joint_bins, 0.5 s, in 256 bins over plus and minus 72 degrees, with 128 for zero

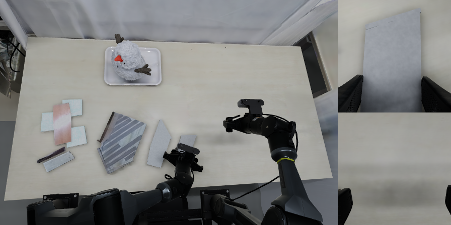R joints -16 86 -54 8 48 -23, 307 -370 155, 26 1 -97, 3 -100 0, 98. L joints -80 135 -90 44 40 -89, 197 -173 24, 49 -19 -85, -36 -93 0, 62. Camera 154 -1 871, 25 -13 -96, -1 -99 13

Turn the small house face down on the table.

128 128 128 128 128 128 252 128 128 128 128 128 129 55
